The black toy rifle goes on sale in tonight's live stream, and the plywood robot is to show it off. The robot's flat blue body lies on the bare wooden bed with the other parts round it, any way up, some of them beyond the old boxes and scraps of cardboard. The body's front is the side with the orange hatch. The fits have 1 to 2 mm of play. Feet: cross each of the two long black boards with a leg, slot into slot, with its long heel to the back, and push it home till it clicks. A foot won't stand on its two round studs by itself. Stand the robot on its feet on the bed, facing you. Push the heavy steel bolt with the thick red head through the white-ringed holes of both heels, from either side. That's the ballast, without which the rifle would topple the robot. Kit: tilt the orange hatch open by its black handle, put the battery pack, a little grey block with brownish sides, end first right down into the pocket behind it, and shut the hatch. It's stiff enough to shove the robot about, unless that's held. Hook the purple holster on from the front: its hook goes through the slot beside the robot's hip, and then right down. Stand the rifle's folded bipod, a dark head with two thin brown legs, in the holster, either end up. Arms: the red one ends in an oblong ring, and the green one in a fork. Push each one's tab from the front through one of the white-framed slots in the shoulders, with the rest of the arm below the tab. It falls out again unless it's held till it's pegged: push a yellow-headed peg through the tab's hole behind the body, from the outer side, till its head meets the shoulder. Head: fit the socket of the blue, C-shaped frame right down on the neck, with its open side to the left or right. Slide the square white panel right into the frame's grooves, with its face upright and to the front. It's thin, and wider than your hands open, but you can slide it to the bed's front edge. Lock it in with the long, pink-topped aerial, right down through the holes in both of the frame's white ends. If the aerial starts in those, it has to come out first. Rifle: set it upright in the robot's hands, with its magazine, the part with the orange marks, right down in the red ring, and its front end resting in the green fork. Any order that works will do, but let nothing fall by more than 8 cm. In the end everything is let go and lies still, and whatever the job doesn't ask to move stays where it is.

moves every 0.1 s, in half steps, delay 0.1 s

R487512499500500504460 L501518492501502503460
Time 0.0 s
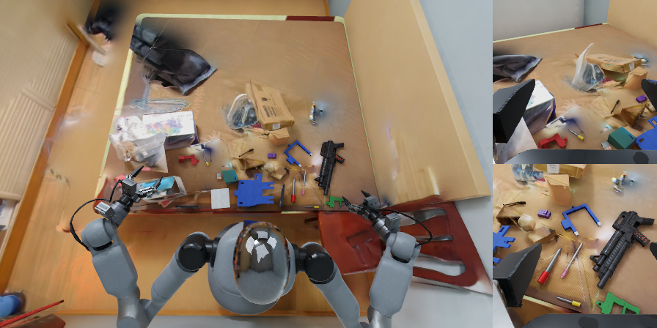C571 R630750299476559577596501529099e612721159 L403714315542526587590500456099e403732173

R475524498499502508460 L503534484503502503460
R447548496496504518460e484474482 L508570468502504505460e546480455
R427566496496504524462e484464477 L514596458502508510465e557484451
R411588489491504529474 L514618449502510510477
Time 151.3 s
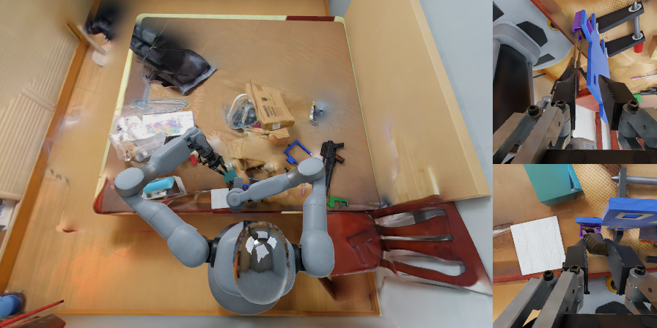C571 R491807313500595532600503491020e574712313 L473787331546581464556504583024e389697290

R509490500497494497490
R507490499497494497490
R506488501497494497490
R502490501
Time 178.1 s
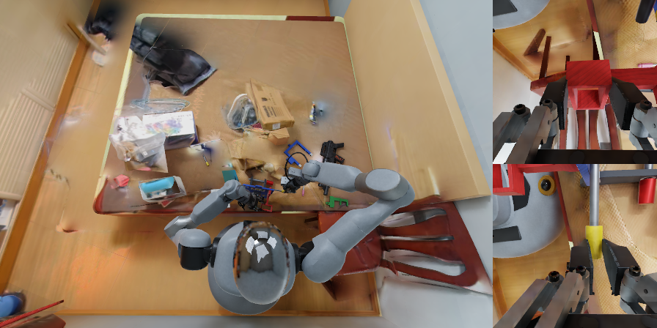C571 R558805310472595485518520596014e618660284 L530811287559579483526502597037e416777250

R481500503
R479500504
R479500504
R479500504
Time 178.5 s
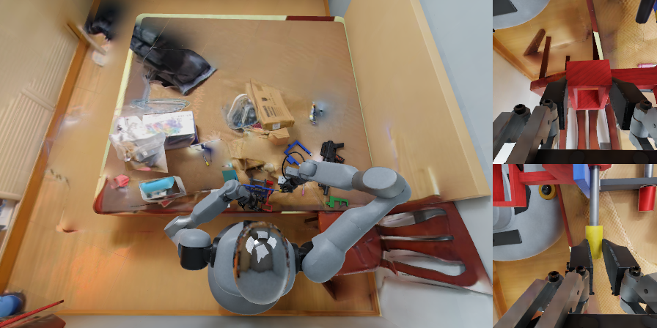C571 R555805310472595485518521596015e617661286 L530811287559579483526502597037e416777250

R488500501e502510505
R488502501e502510505
R484502502
R479500504
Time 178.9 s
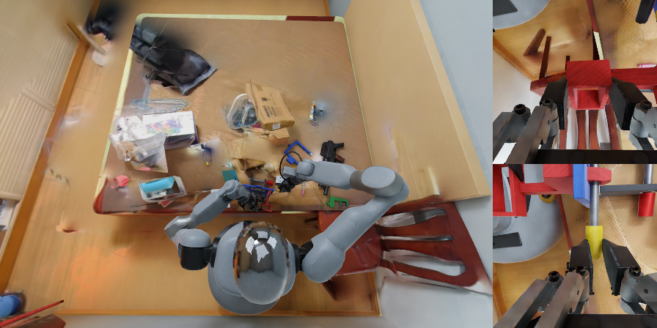C571 R552805311472595485518520596015e616662287 L530811287559579483526502597037e416777250

R481500504
R481500504
R481500503
R488500501
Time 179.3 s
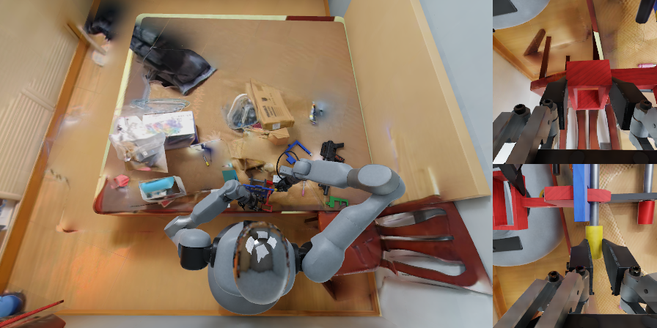C571 R548805311473595485518521596015e614662289 L530811287559579483526502597037e416777250

R495500502
hold
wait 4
R498500499500498500540 L500500500500500500514
R498500499500498500540 L500500500500500500514
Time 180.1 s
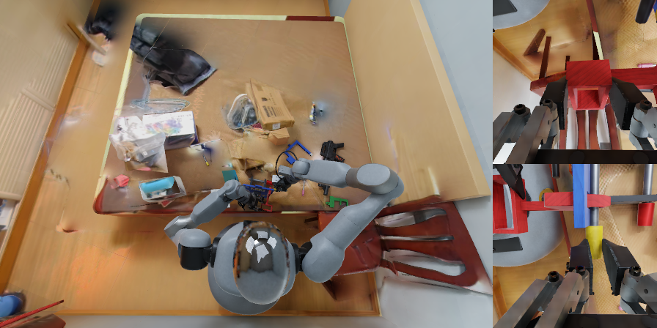C571 R547805312473595485518521596017e613662290 L530811287559579483526502597037e416777250

R500500500500498500540 L500500500500500500512
R502502501500500500534
R502502501500500500521
R502500501500500500511
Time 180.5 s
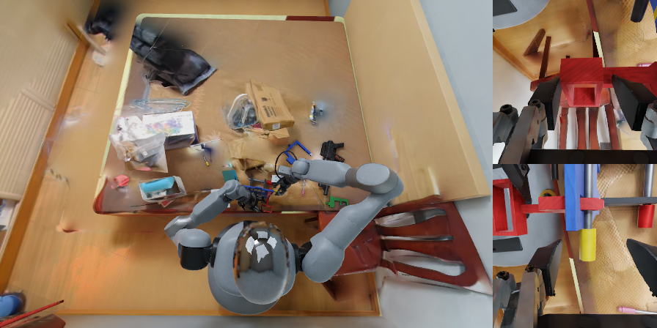C571 R546805312473595485517521596067e613662290 L530811287559579483526502597050e416777250

hold
hold
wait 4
R507484503 L489486504
R513468506 L478472505
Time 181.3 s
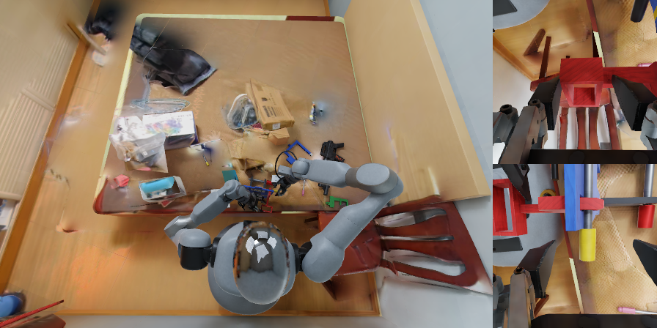C571 R547805312472595484517521596074e613662290 L530811287559579483526502596050e416777250

R553486499506484496500 L454460519505500502500
R588510489510468491500 L436454526509502504500
R612532480511462490500 L408474544526508511500
R619542479514458489500e540512470 L387498557540512518500
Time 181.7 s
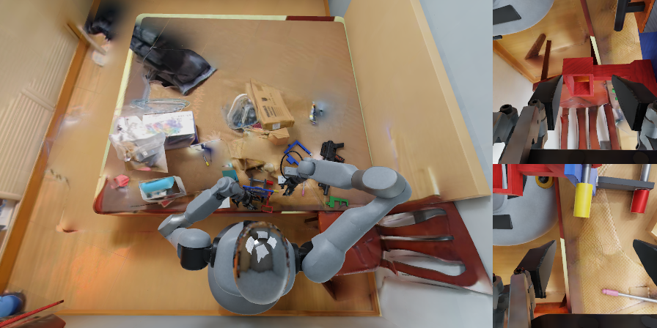C571 R559804312478597487502514599074e616659285 L519804291556581486528497596050e408772252

R625548475512458488500e546520466 L379508560543512521500
R617548473511460490500 L380510558542514523500e410418480
R619548474514458489500 L386514565541516525500e418414483
R620548477514458489500 L388520569541518527500
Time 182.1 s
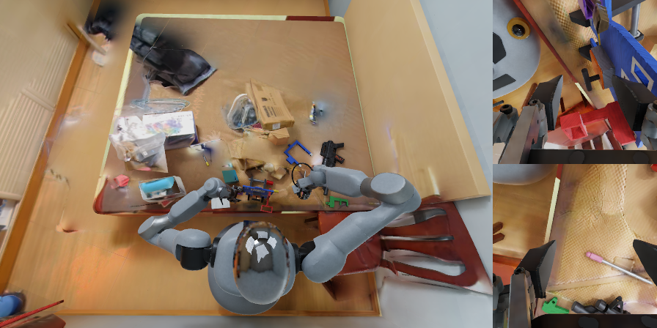C571 R584813309490599493470504595074e623661279 L495806305543590508540473588050e392758249

R621548473512458488500e540522463 L395526574538520528500
R624548477512458488500e552532453 L398532577535520529500
R620548477513460490500 L403540584534522533500
R622548478513458490500 L407546586533522534500
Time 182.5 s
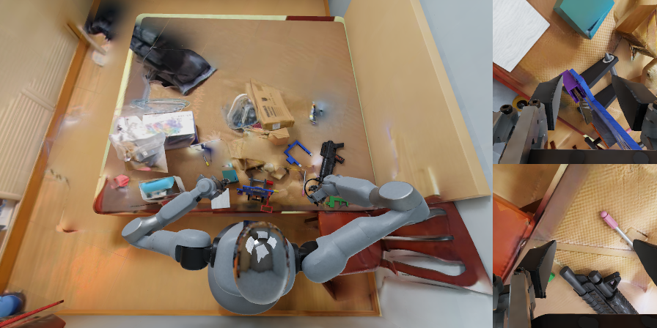C571 R609822306500600502440498580074e630665272 L474811322527592530559460570050e382746247

R625548475514458489500e544536450 L414552591530520535500
R628550474514460489500e552546438 L412558590527520538500
R622550476513460490500 L420568587523514541500
R626546477514458489500 L421576583521508542500e533548515
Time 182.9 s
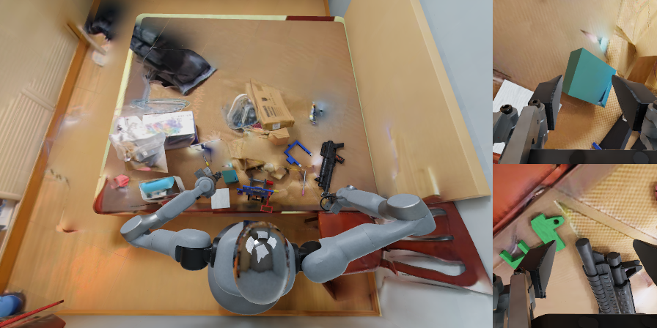C571 R634832303504599515416495555074e638672263 L456821341508587548579465550050e382745249

R629546476515460487500e535550452 L431590572514500543500e554570522
R628548474513460486500e537560442 L430600563508492545500
R609542481511468490500 L446596548504490539500
R593532489510472491500 L451582542502488534500
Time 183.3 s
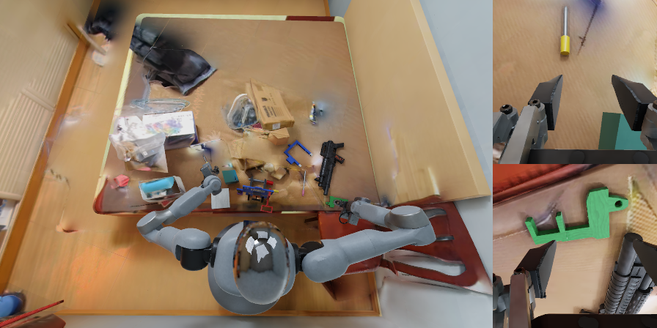C571 R657841299506596526403499526074e644681255 L443838357482580558587485547050e393758254

R566522494508480492500e517538462 L461558529502490525500
R548516491504488495500e517532453 L470540517502492516500e540532509
R522506501504496500500 L479520508500496509500e522520499
R509500504 L492510499
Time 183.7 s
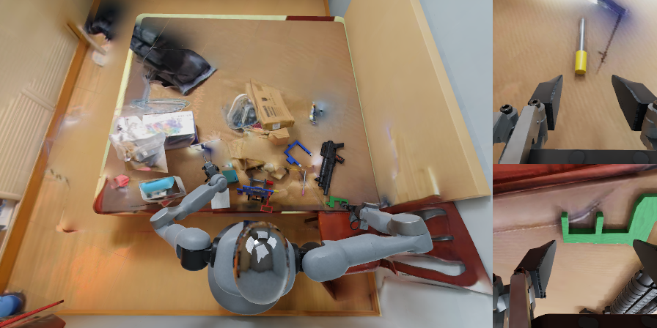C571 R669846297505595532401502513074e647688249 L438848362468575558586497551050e402765259

L494502499
L496500500
L496500500
L496500500
L496500500
hold
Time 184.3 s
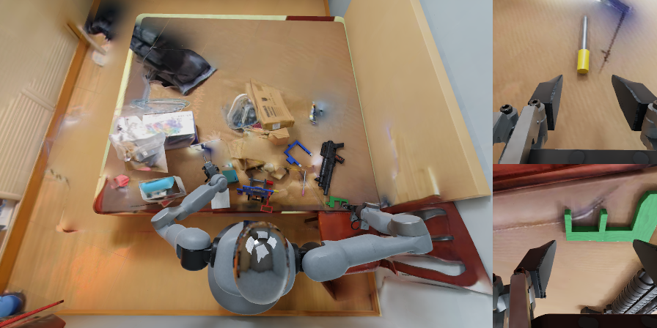C571 R670845298505594532401501512074e647689248 L437848362467575558586498552050e403766258

hold
hold
hold
R501514503 L495512506500502500487
R504530506 L489524515499506502487
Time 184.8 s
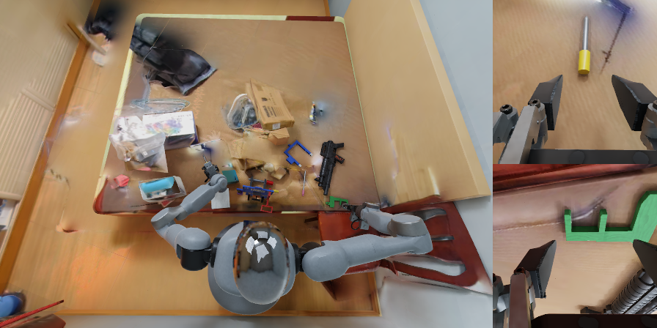C571 R670846298505594532401501512074e647690249 L437849363467575558586498552048e403766258

R508542508499500497500 L481534522499508502491
R510546511e495544526 L481538529499508502500
R508544512e493544525 L481536527
R507540514 L485532524
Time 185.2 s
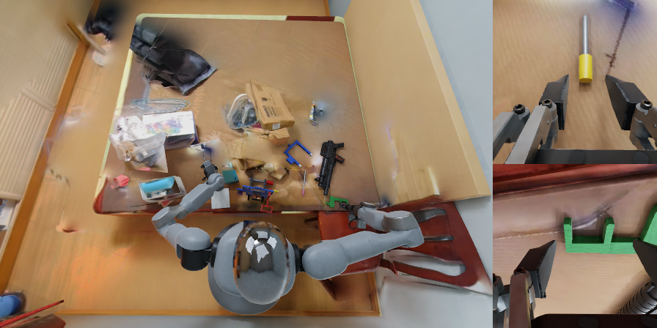C571 R671854299506595532401502512074e646696254 L433855367469575559588499547038e404766260

R502534514 L487528520
R504528511 L488524517
R503516503 L493512510e510508498
R504504502 L498504504e504506495
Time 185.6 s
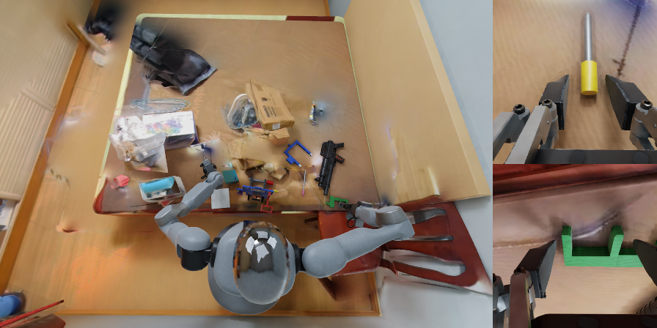C571 R671860301506595532401502512074e644703259 L431860371469575559588500547038e406767262

hold
hold
hold
hold
R499500502500502500460 L502500501500502500463
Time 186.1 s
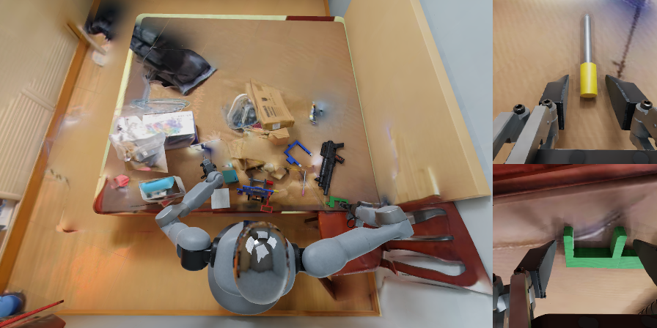C571 R672861301506595532401503512074e644703259 L431860371469575559588500547038e407768261

R500500500500502500460 L500500500500500500463
R497500501500500500460 L500500500500500500475
R498500499500500500460 L500500500500500500487
R498500499500500500460 L500500500500500500486
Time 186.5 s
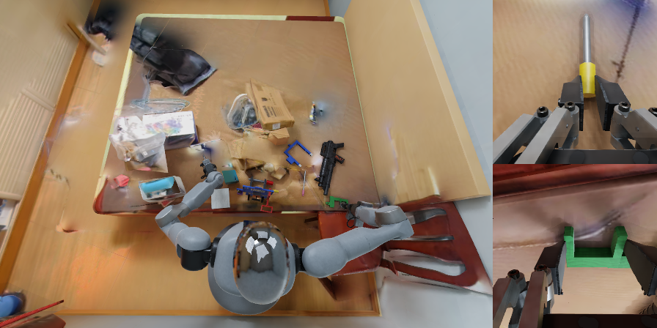C571 R672861302507594532401503513054e644703259 L431860371469575559588500547015e407768261

R498500499500500500460 L500500500500500500486
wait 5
R500482500 L500482500
R500462500 L501464498
R493434501499512497490 L514436493503512503490
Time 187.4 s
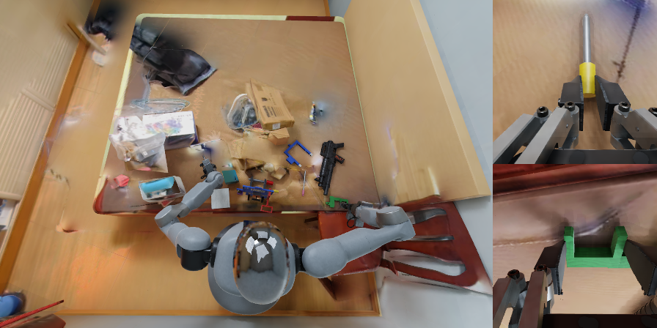C571 R672858301507595532401503513054e645700256 L431859371469575559588500547015e405767261

R482416501496522494490 L528418486506524507490
R461414504495534491490 L543428473507538510490
R447420505495542491490e518486385 L556444463506546511490e452466461
R420420497490546498490e514516379 L562448455507552514490e450460460
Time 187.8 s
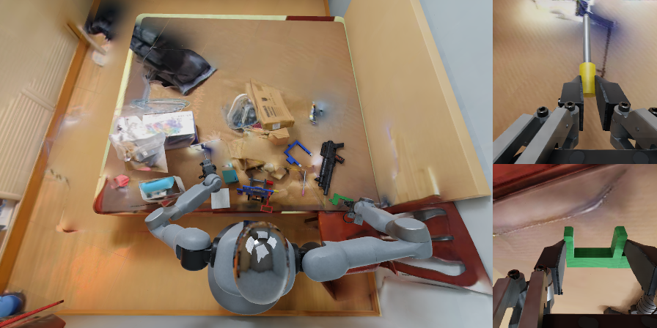C571 R671842300521595525406512532054e648690243 L435845368476571567596505529015e396760257

R402416498489548504490 L566440455507556514490
R384418501485540513490 L565436452506560516490
R376428489482536520490 L568436451509560515490
R376440480481530527490 L567438449509560515490e455436473
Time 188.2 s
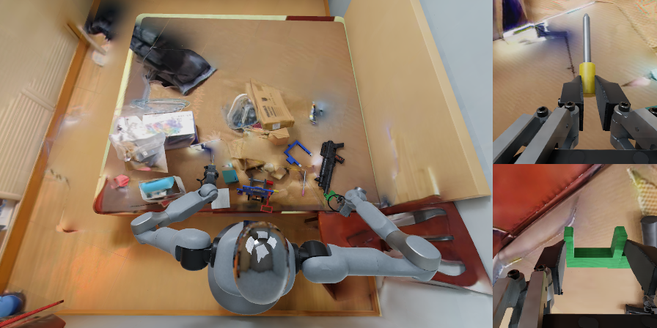C571 R651827296521598505422514561054e650691228 L447833359498565576598516489015e385749251

R376446480482524531490 L567438447508560517490e460436476
R378452474481522533490 L564436450508558517490
R378454474482522536490 L564436450508558517490
R377456471482522536490e501514487 L561434451508558517490
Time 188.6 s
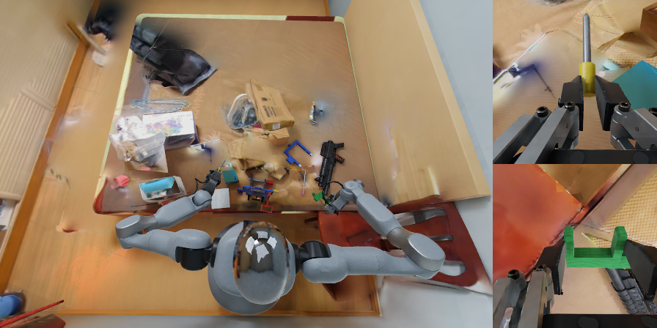C571 R625816290497599488433507574054e649688230 L460821348523562575581530450015e377734247

R380456470482522536490e502522486 L561434451508560517490
R373458470483522538490 L561434453510560517490
R378458470482522536490 L561434453510558517490
R378458470480522535490 L563434452509558515490
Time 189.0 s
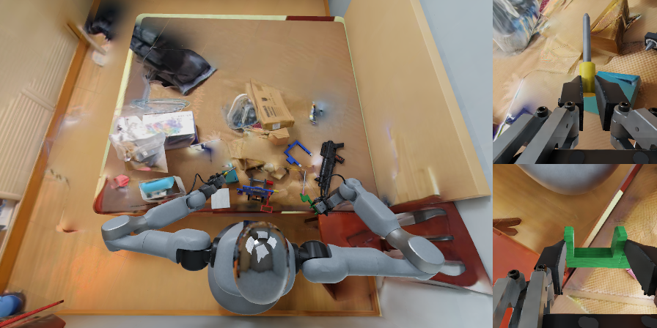C571 R598807283467592478446501584054e650690228 L472809338545563563548542423015e372721246

R378460465479522537490e501520494 L562432453509558515490
R378460463481522538490e503530484 L557434455511556516490
R376458464481524538490 L557432460512556516490e499496497
R375460466480522535490 L551440464509550515490e503510503
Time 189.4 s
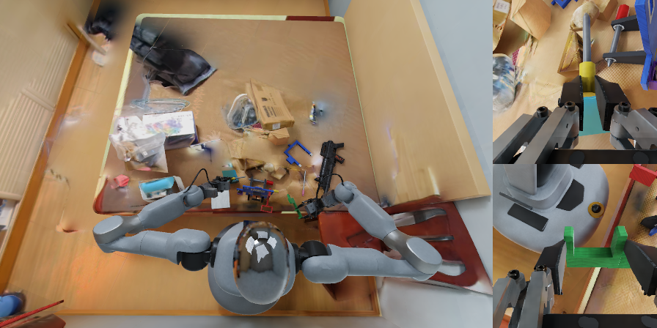C571 R572798276440575474461501592054e650693228 L484797327560567543506550414015e370714245

R375464462479522537490 L546446470509542510490
R371472465482522536490e499502532 L533462480508530508490
R369480470483524534490e497506551 L523472488506520505490
R365494479489524530490 L513482495504512502490
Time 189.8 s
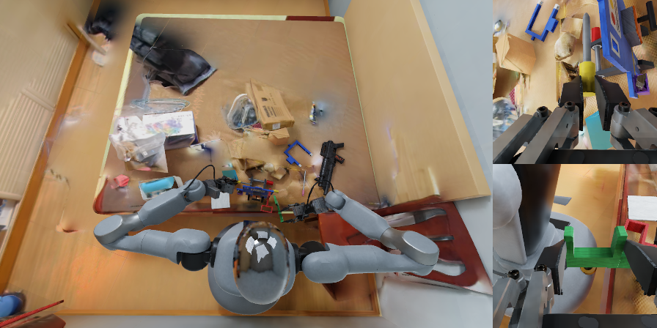C571 R546791271418554479478505598054e649692235 L492789320565570529479553418015e371716247

R367508484492524527490 L506488501
R370528492496526520490 L503494503
R374544503498526514490e467586604 L501496503
R381552511501524512490e461612583 L501496503
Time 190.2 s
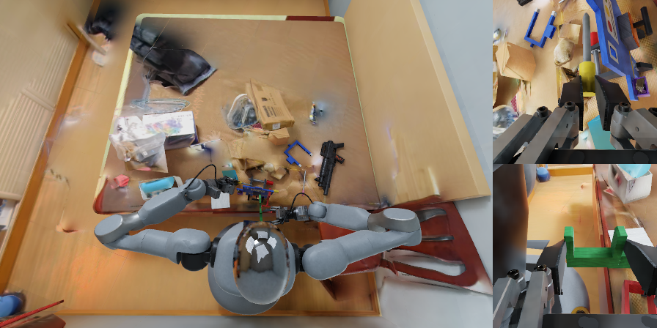C571 R519795272408539496498505600054e644697257 L493788320566571527476554419015e371716247

R388558520505524509490 L500496504
R411552524506520505490 L500496504
R430544526505516504490e459586534 L501496503
R466526531501510503490e481548509 L501496503
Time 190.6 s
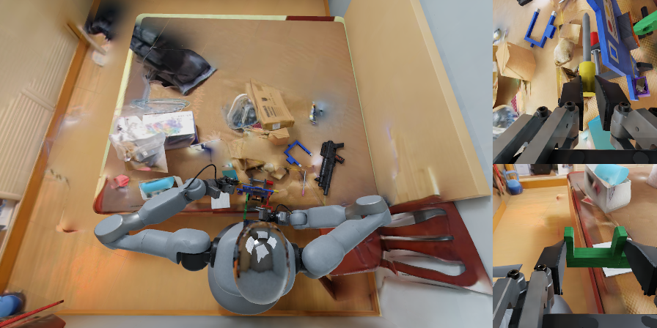C571 R498805277407534513514501599054e636717272 L493788320566570527476554419015e371716247

R492510533 L501496503
R501502527 L501496503
R500500511 L501496503
hold
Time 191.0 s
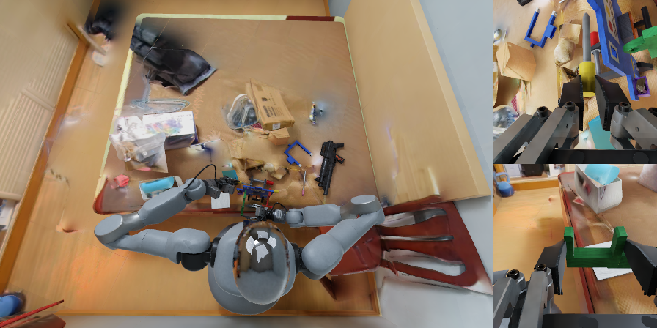C571 R496807282407533516517501599054e633722273 L493787320566570527476554419015e371716247

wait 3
R500500504503500499490
R502500505504498500490
R502500510
R503500512
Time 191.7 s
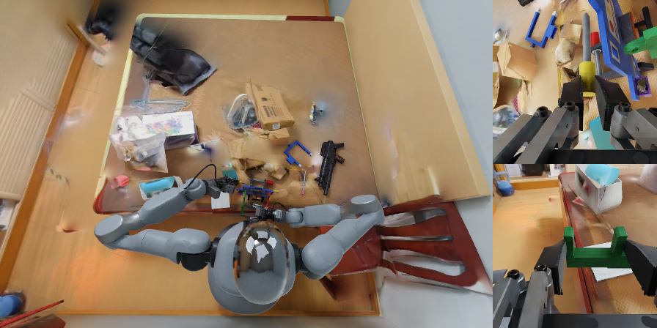C571 R496807282407533515516500599054e633722273 L493787320566570527476554419015e371716247

R502500516
R503500519
R503500523
R505502524
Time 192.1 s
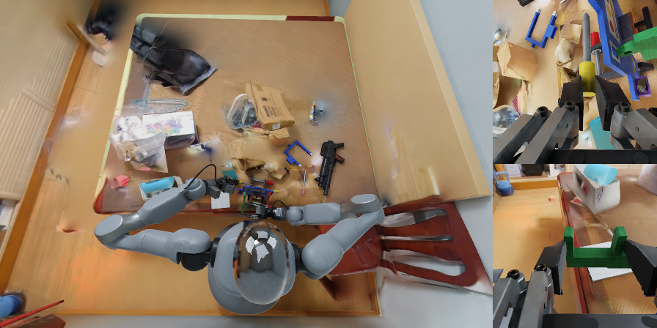C571 R496807285407533515516500599054e633721274 L493787320566570527476554419015e371716247

R505502524e502502495
R505504524e503504493
R504502526
R504502526
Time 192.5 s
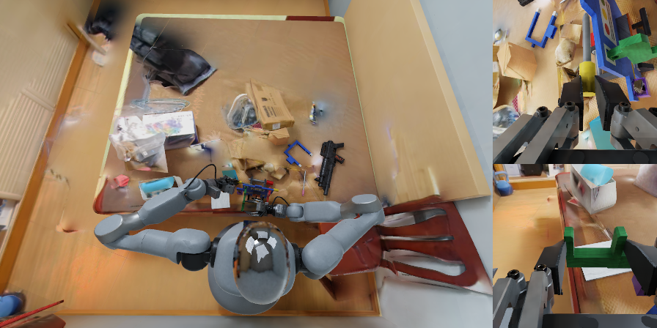C571 R497808289407533515516499599054e633721274 L493787320566570527476554419015e371716247

R504498521498502499490
R504494521496502500490
R503496512
R503498508
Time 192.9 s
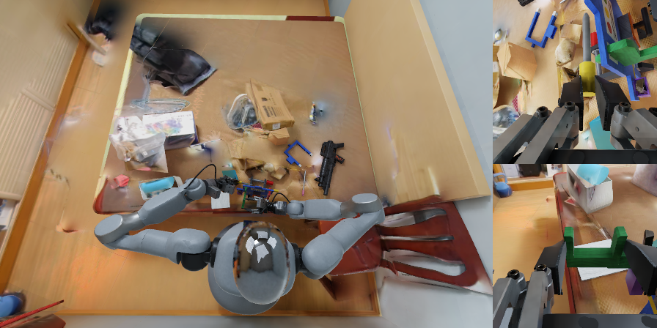C571 R497807293407533515516502599054e633720274 L493787320566570527476554419015e371716248

R501500503
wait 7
L492506503491500500490
L482510505483498499490
L469512517476496496490
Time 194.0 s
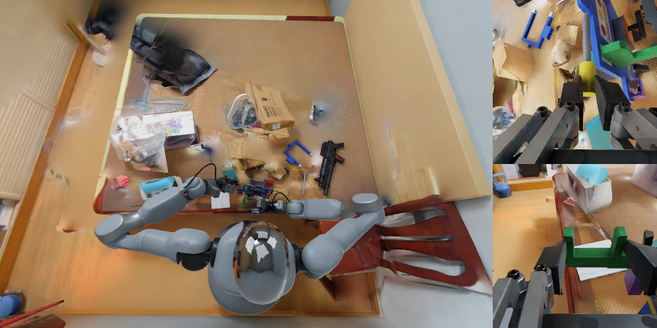C571 R498807293407533515517502599054e633720274 L492788319566571524476550417015e371717248

L461518518469496495490
L454520525469494497490
L454520524469494497490
L456518524469494497490
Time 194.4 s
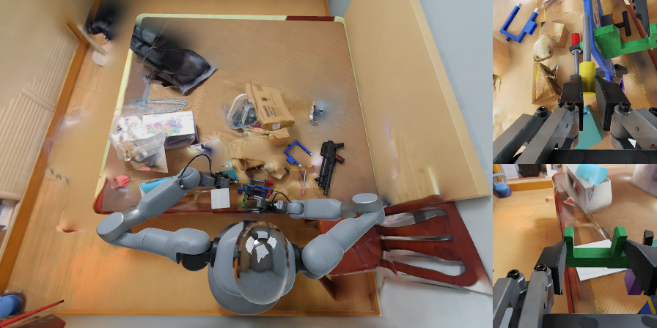C571 R498807293407533515517502599054e633720274 L485791321568573509479531407015e372719250

L457518523469494497490
L460528521470494498490
L463538519470494498490e516542523
L480550511481496498490e515540515
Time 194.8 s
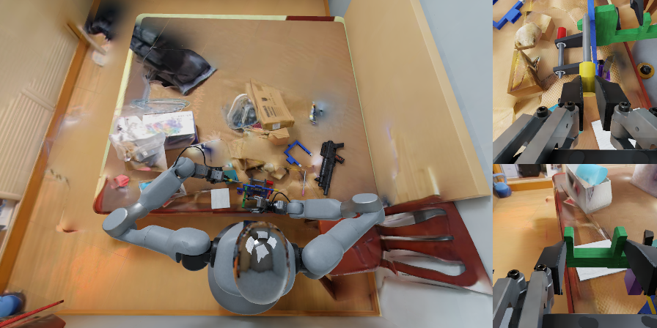C571 R498807293407533515517502599054e633720274 L478795324570571494481510402015e374724255

L493556506492496499490
L507544494
L517530490
L521514492
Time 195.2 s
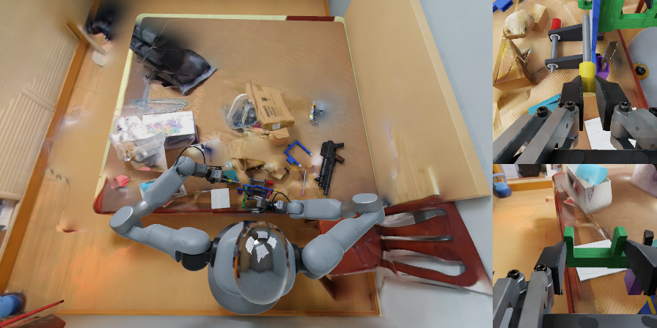C571 R498807293407533515517502599054e633720274 L478803325571570491483504401015e377730257

L520508489
L510506493
L502506495
L500504496
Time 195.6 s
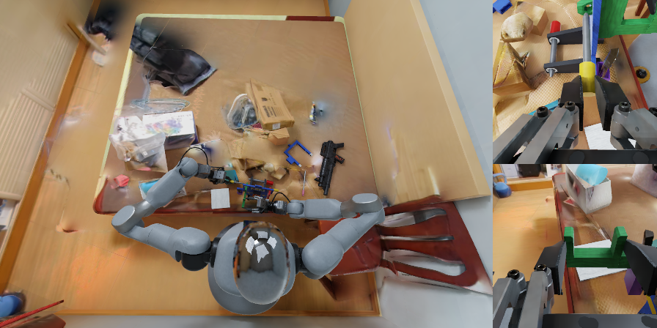C571 R498807293407533515517502599054e633720274 L481804324571570491483504401015e377731258

L500504496
L499504497
L499506497
L499506497
L499506497
L499504497
L499504497
L499504497
L499504497
L499504497
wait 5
L500498500502502501490
L503496499501504503490
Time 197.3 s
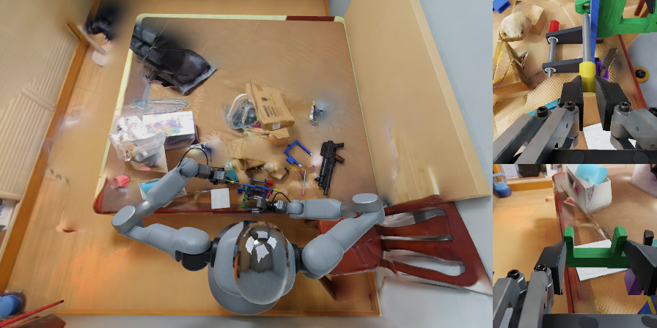C571 R498807293407533515517502599054e633720274 L481805324570570491483504401015e377731258

L510496498
L515496500
L514498498
L516496498
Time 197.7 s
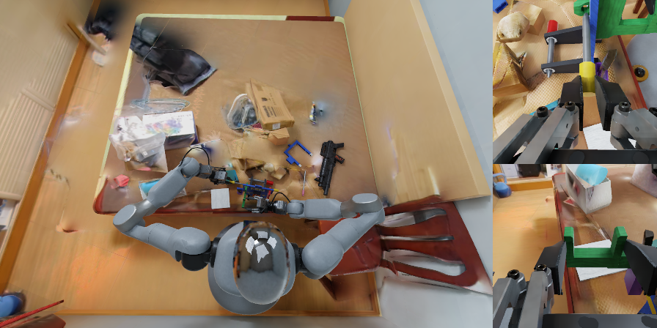C571 R498807293407533515517502599054e633720274 L482805323569571490482504402015e378732259

L519496497
L521496496
L522498495
L522498495
